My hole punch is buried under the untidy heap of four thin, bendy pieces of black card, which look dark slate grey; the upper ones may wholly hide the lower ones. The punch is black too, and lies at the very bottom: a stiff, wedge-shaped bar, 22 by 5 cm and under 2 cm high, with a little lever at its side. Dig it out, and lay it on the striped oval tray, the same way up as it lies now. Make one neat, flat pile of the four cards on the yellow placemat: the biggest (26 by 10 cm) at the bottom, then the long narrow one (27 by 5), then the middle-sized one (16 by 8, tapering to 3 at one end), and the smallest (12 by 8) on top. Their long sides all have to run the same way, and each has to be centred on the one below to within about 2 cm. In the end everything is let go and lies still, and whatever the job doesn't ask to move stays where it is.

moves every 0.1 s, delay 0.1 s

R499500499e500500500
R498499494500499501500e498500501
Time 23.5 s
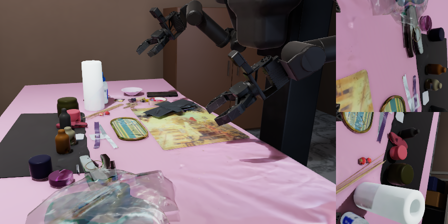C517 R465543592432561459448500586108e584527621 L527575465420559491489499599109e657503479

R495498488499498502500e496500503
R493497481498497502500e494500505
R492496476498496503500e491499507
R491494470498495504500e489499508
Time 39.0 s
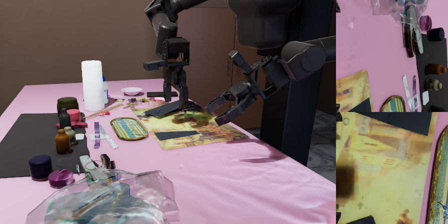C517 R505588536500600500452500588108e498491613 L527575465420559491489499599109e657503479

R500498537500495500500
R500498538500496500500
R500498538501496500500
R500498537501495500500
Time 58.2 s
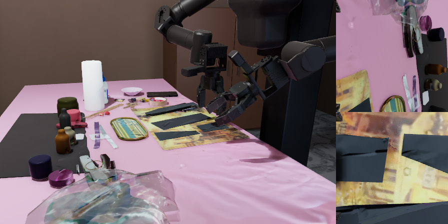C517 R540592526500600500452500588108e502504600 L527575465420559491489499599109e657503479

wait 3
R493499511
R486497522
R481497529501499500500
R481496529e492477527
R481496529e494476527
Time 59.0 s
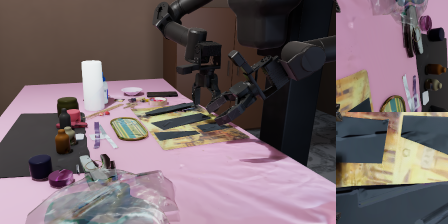C517 R534591536500600500451500587108e501499608 L527575465420559491489499599109e657503479

R480496530
R481496530
R481496529
R480496529500499500500
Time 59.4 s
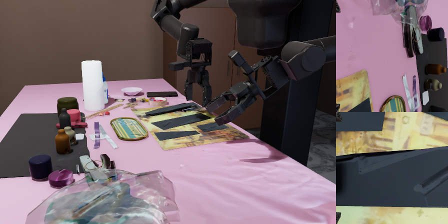C517 R527590547500600500451500587108e501491619 L527575465420559491489499599109e657503479

R480496529
R480495529
R481495528
R481496529
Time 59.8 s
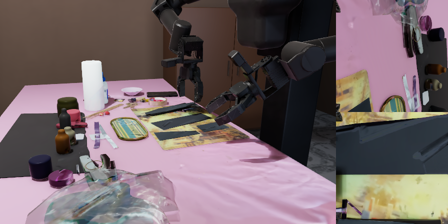C517 R520588558501600500450501586108e503484630 L527575465420559491489499599109e657503479

R480496529
R487498518
R488498515
R490497517500499500500
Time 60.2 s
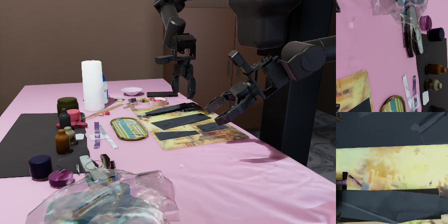C517 R515587566501600500449501586108e507479637 L527575465420559491489499599109e657503479

R487497519
R492499511
R493499509e507500508
R494499510e508500509
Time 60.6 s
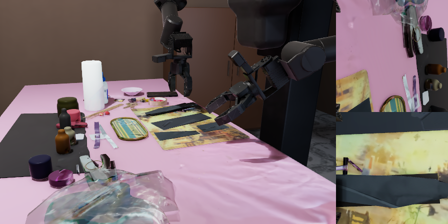C517 R511586572501600500449500586108e509476641 L527575465420559491489499599109e657503479

R493499509
R495499507
R495499506
R494498506
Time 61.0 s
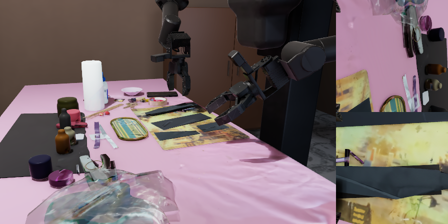C517 R510586574501600500449500586108e511476643 L527575465420559491489499599109e657503479

R495498505
R494499505
R495499504
R496499502
